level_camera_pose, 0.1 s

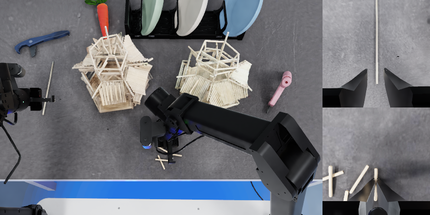R 18 835 249, -20 98 -2, -6 1 100, 3. L -354 763 352, 1 87 48, 100 0 -1, 21. Camera 848, 2 92 39, 100 -2 0
R505709312480598498494501600003 L411691338501587548600500499021

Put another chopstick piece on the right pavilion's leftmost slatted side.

R506699314479598504511498599000 L411691338501587548600500499022
